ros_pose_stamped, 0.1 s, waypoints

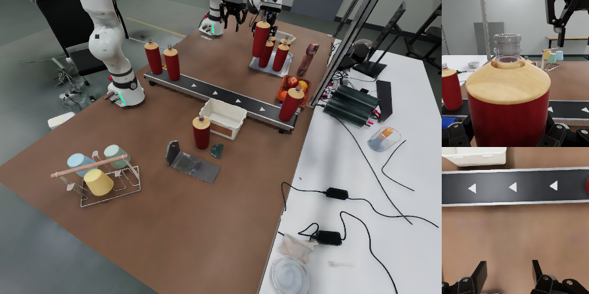R 427 -131 367, -1 -3 -100, -100 -3 1, 60. L 550 24 300, 7 -97 -24, -100 -7 -1, 78. Camera 835 -1113 772, -22 55 -81, 89 45 6
right_pose: {position: {x: 0.4267, y: -0.1306, z: 0.3669}, orientation: {x: 0.719, y: -0.695, z: 0.007, w: 0.011}}
right_gripper: {position: 0.0602}
left_pose: {position: {x: 0.5501, y: 0.0244, z: 0.3000}, orientation: {x: 0.573, y: -0.540, z: 0.454, w: 0.416}}
left_gripper: {position: 0.0777}

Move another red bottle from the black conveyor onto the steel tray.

right_pose: {position: {x: 0.3862, y: -0.1548, z: 0.3607}, orientation: {x: 0.720, y: -0.694, z: 0.001, w: 0.002}}
right_gripper: {position: 0.0594}
left_pose: {position: {x: 0.5757, y: 0.0610, z: 0.3093}, orientation: {x: 0.570, y: -0.552, z: 0.435, w: 0.425}}
left_gripper: {position: 0.0378}
